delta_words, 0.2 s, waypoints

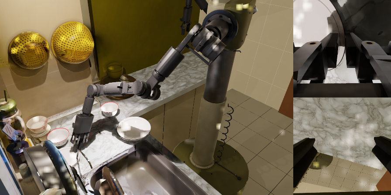R 307 631 1829, -2 100 1, 52 0 85, 78. L -373 938 882, -29 91 -31, 63 42 65, 10. Base. Head 51 50. Camera 963, 0 56 83, 100 0 0

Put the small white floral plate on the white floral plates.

R right 0 L up 2 away 1 tipnear 1 tipleft 1 close 10 B500500500 E500500
